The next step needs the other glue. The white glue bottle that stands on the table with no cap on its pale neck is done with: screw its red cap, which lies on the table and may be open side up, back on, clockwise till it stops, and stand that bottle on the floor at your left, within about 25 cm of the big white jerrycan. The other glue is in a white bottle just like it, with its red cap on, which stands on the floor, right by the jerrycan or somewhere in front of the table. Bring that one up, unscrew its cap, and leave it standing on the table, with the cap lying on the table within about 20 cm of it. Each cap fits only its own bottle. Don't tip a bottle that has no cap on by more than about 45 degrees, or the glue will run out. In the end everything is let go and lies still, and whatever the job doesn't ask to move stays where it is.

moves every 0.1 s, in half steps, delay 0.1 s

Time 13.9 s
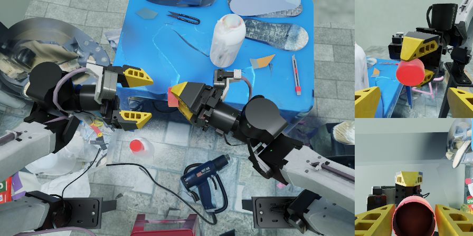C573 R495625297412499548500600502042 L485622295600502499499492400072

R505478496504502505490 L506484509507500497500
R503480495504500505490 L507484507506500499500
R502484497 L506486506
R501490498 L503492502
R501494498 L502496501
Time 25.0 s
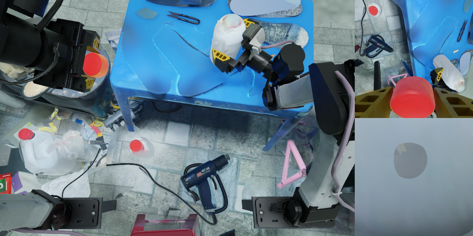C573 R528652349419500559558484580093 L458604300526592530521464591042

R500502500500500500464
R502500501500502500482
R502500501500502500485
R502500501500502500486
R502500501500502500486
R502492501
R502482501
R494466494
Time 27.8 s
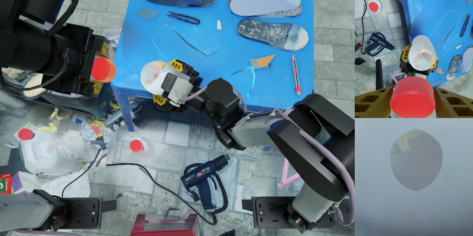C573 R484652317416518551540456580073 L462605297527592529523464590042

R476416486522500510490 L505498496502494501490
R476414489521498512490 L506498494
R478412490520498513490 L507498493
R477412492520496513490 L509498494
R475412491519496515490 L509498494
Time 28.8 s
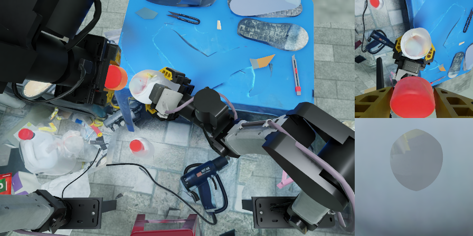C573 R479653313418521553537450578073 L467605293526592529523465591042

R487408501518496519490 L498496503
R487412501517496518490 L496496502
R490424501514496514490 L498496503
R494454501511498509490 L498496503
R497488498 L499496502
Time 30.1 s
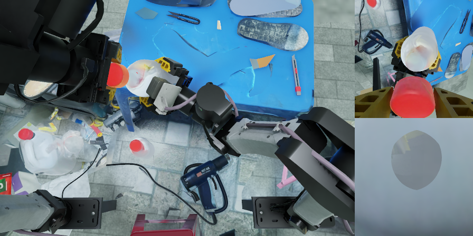C573 R478640314416508553541446573073 L468605295526591532521462590042

R502512501 L502544516
R502512501 L499536509
R500512500 L501532513
R500512500 L498530511
R500512500 L496530507
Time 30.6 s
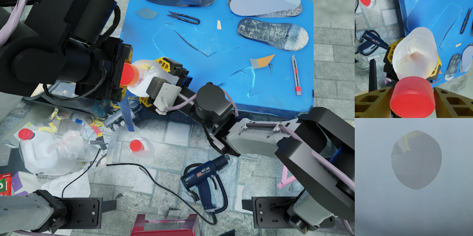C573 R477640314416508553541446573073 L471612299527591533521462590042

R502508501 L497528508
R503506499 L496524507
L494522506
L496524507
L497526505
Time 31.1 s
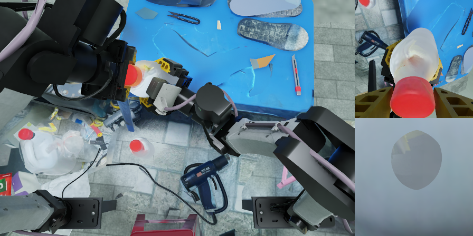C573 R477641314416509553541446574073 L472616300527591533521462590042

L497526505
R500494500 L497528505
R500490500 L497528505
R500488500 L495528504
R498488499 L495526504
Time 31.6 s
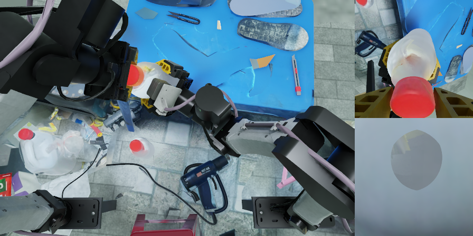C573 R478643314417511554541447574073 L472618301527590534521460590042

R497486498 L495524504
R497488498 L495524504
R497488498 L495524504
R497488498 L495524504
R495488497 L498520503
R493488496 L499518504
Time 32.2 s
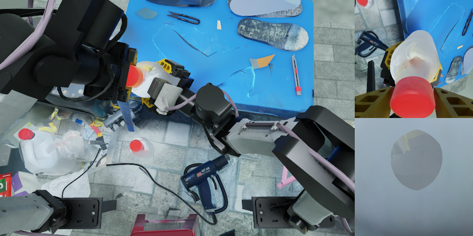C573 R479643314417512555541447574073 L472619301527590533521461590042

R493488493 L502514504
R493490493 L503512502
R493496496 L504510501
R493496496 L503510502
R493496496 L501500498497500498490
R493494496 L499490494497498498490
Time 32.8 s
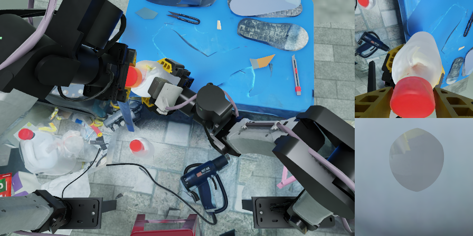C573 R479642314417510555542446573073 L471620301527591532521462590042

R493494496 L494476491
R495494497 L491460489
R502494504 L488440489506514502490
R509496511 L488426492514528504490
R512500515498506499490 L487432491516536508490
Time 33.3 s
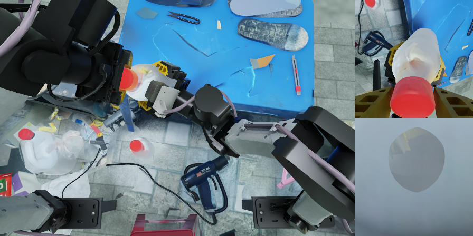C573 R476642312414510550538446575073 L469615298526592529524464590042

R513498516498508499490 L488446492515538510490
R513500516498508499490 L492468497511526509490
R510500514500508500490 L496482499507516504490
R508504510 L496488502503508502490
R506504509 L496490499
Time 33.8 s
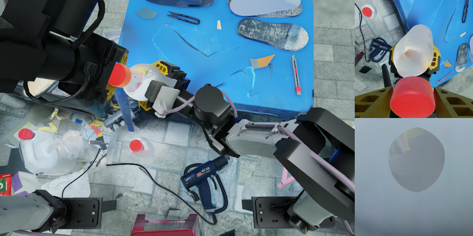C573 R476641312414509550538446575073 L468608297528591531541460582042

R504504508 L494490501
R504504505 L496490499
R502504504 L496490502
R502504504 L497494501
R502504501
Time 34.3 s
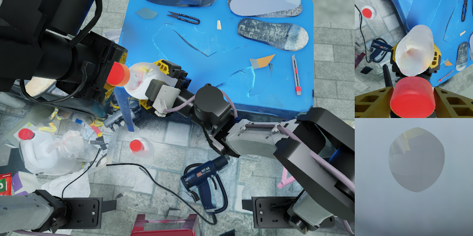C573 R477641312415510552540446574073 L467607297528591531542459581042

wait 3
L503508502
L504518505
L509536508
R500504500 L507554507
R500504500 L503542499
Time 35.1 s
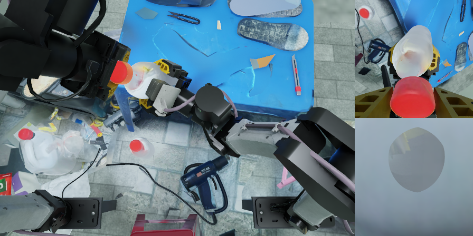C573 R477641313415509552540446574073 L469610299529591531542459581042

R500504500 L501528496
R500504500 L502520497
R500504500 L502522497
R500504500 L502520494
R498504496 L502512494
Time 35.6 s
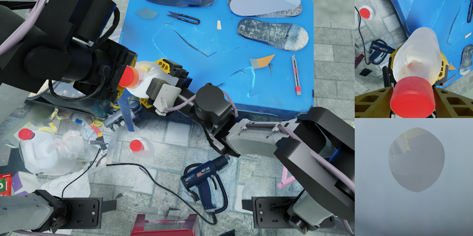C573 R478641313416509553541446574073 L470617301528591529543461582042

R496504495 L501512496
R496504495 L501512496
R496504495 L502516497
R498504496 L502520497
R498502496 L503522495
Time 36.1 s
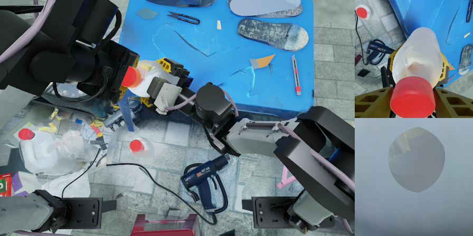C573 R478641314416510554541446574073 L471619302529591531542459581042

R496498495 L505524496
R496496495 L503522495
R496494492 L504520493
R496494492 L503520492
R496494492 L503520492
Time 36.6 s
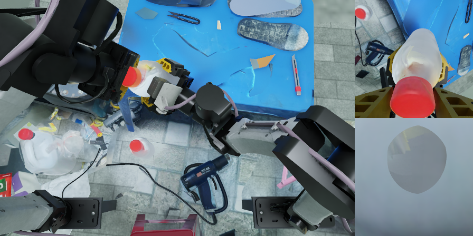C573 R478642314417511554541446574073 L471620302529590532542458581042

R496494492 L503520492
R496494492 L504520493
R494492494 L502518494
R496494495 L502518494
R496494495 L502516494491484496490
R496494495 L500514493485470490490
R496494495 L497500491482458488490
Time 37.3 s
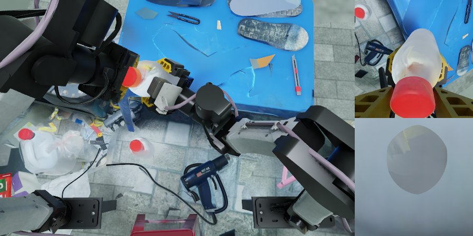C573 R478642314417511554541446574073 L471620302529590532539458582042

R496494495 L496488488481454485490
R499494497 L493468488488472492490
R506496506 L492450494499492497490
R509502511497506498490 L489440495513528509490
R510504514497506498490 L486438496524558518490
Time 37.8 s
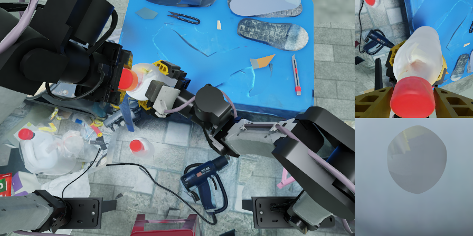C573 R476641312414509550539446575073 L469615298529592528525465590042

R512504515498508499490 L488452497526566522490
R510504514498508499490 L491464499526564522490
R509504511498506499490 L493480500518544517490
R506504509 L495488504511526512490
R506502506 L495492504506514506490
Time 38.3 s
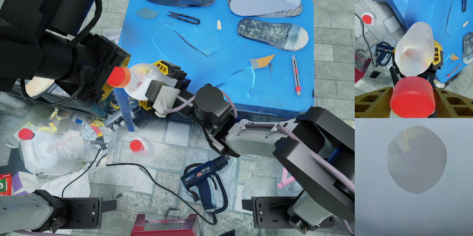C573 R476641312414509551539447575073 L468608297530591529556459572042

R504502505 L496494507505506503490
R504502505 L495494504
R502500504 L495494504
L495494504
L498494503
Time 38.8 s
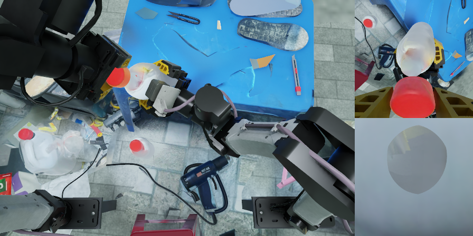C573 R477641312415510552539447575073 L467607298529591529560459569042

L499496502
hold
hold
hold
L501508503
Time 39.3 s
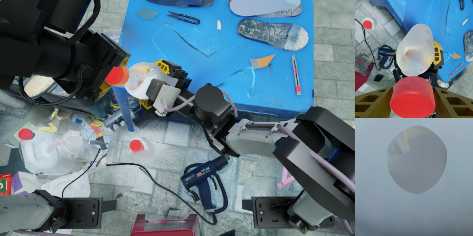C573 R477641313415510552540447575073 L467607298529591530560458568042

L502516504
L504534508
L503550507496500502490
L497538501
L495526497
L497520498
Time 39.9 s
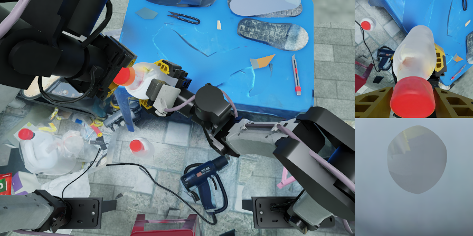C573 R477641313415510552540447575073 L469613301528591530560459569042

L498522499
L498524499
L496516495
L496516495
R497496498 L498516496
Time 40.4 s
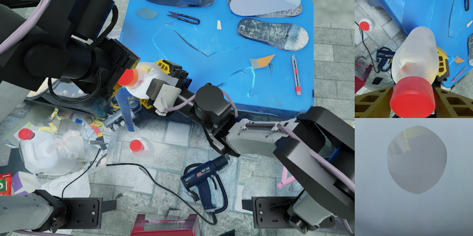C573 R477642313416511552540447575073 L469617302529591530560459568042

R498496496 L499520497
R496496495 L498522496
R496496495 L499524497
R494496494 L499524497
R494496491 L495522497
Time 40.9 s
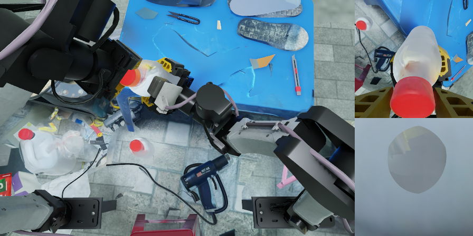C573 R478642314417511554541447574073 L471618303530590530560457568042

R494496494 L493518496
R496496495 L492514497
R498496496 L492512497
R498498496 L492512497
R498498496 L492512497
R498498496 L492512497
R497498498 L494512498498498506490
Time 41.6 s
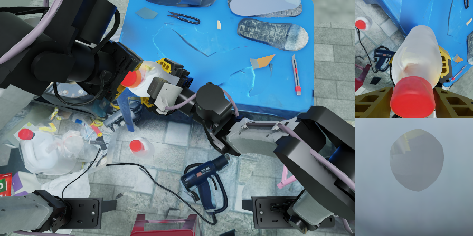C573 R478642314416511553540447574073 L471619303531590530560457568042

L496512499498498506490
L496510499498498506490
L496510499
L496510499507528514490
L496510499517558525490
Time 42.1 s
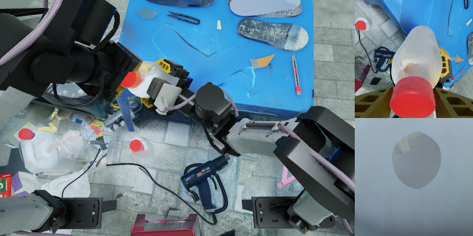C573 R478642314416511553540447575073 L470620302531590530561457567042

L496510499525584535490
L496508502530596539490
R502500504 L496508502531602540490
R502500504 L496510502533604541490
R504500505 L496508502532606543490
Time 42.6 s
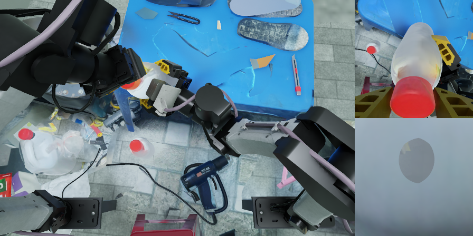C573 R477642313415511552539446575073 L471619304531590530590462521042

R504500505 L496510502533606544490
R502500504 L495510504533610544490
R502500504 L495510504533610544490
L495510504535610545490
L493508503535610545490
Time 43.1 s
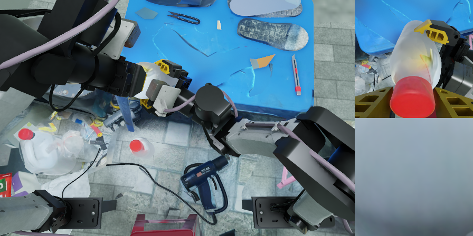C573 R477642313415511552539445574073 L472619305531591529589484456042

L493508503534610546490
L492506502534612546490
L492506502536612548490
L491508503537614549490
R496506492496494499490 L500500500500500500490
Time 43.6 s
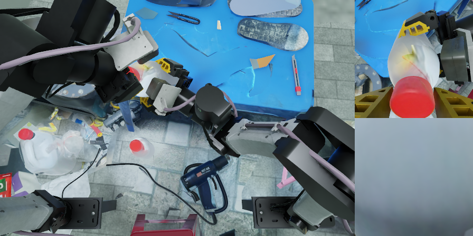C573 R478641314417509555542445572073 L475617306533590530553509415043

R493510488494490498490 L500500500500500500490
R493510488495490497490 L498502499497494498490
R498504496
hold
hold
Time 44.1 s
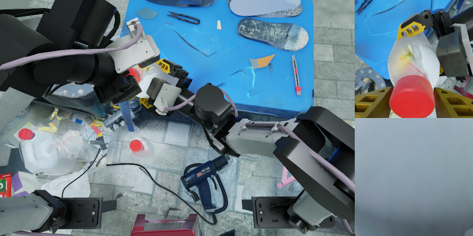C573 R477641313415510553541448575073 L474617305532590529549510413043

hold
L497492501
L497486498
L497484498
L495478497
L493474496
L493472496
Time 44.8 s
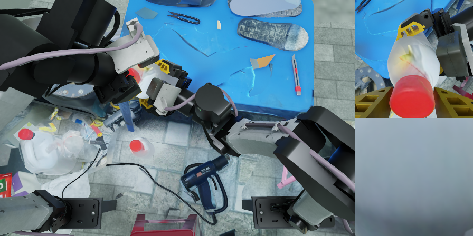C573 R477641313415510552540448576073 L474617305532590529550510414043

L493468496
R503504502 L492466494
R503508502 L492466494
R503512502 L492470497
R505514503 L494472498
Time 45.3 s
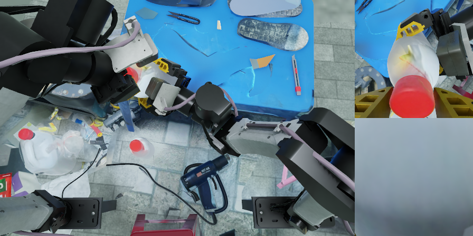C573 R476640313414509551539447575073 L474616304532590529550510414043

R505514503 L494474498506504499490
R505514503 L496474499506504499490
R505514503 L496474499506504499490
R505514503 L496474499506504499490
R505516503 L500500500500500500490
R505520503 L500500500
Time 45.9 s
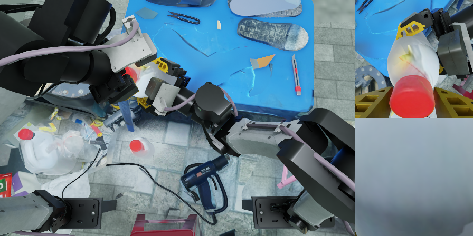C573 R476639312414508551540447575073 L473615304532590529549510414043

R505522503
R505520503
R505520503498504496522
R505520503498502496522
R505520503497502498514
R505522503494504498500 L505498503
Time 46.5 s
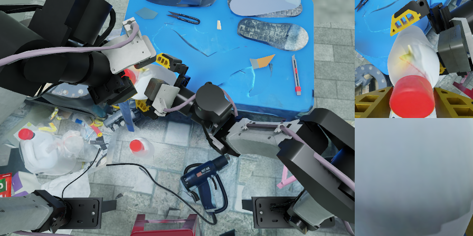C573 R476638312414507551539445574094 L473615303530591528548510413043

R505522503494504498500 L505498503
R505522503494504498500 L503498502
R514520497494504498500 L503498502
R524518489494502498500 L503498502
R540510476 L501498498
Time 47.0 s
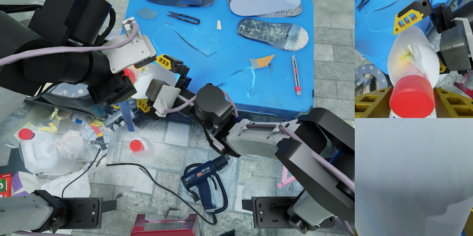C573 R478640312415509552540445574094 L472615304529591529549511413043

R549494458 L498500496497496498490
R558472449497498505500 L471504483488488499490
R563458448494500506500 L440506475483478501490
R571454458483510503500 L403510465473466504490
R577454467473518501500 L384504454472458503490
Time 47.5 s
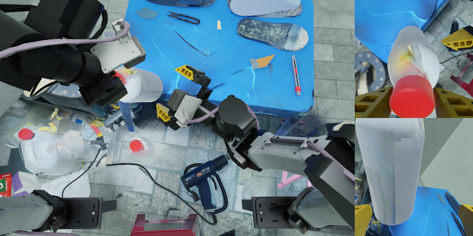C573 R492642306419515556542448574094 L464619303521595523557507418043

R583446476468526505500 L378502448476454501490
R588438484467532507500 L384508447478454500490
R588442486466534508500 L400542448483456501490
R586438490466536511500 L413572447483458501490
R578418494471538515500 L424600448486458500490
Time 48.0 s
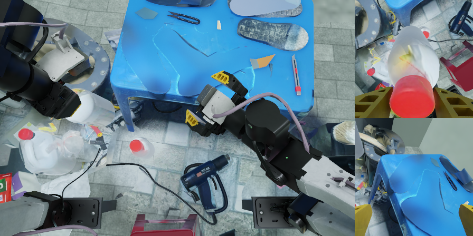C573 R512640301435539565554464576094 L435627295508599509581498442043

R577410496475540517500 L429610451488456499490
R577410496475540517500 L432616450489456502490
R578418494475542517500 L431618449489456502490
R577420493475542517500 L433620449488456504490
R577422493475542517500 L435622450489456505490
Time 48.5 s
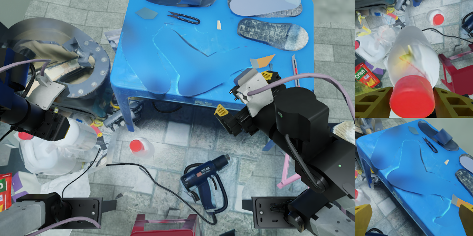C573 R533632299457558569575480563094 L417654286503600502596497471043

R577424493476542518500 L450626448491454503490
R575426492476542518500 L466632446492452502490
R573434491476542518500 L487640443492450497490
R572438490477542516500 L500648438489448495490
R570440489477540516500 L508650433488450492490
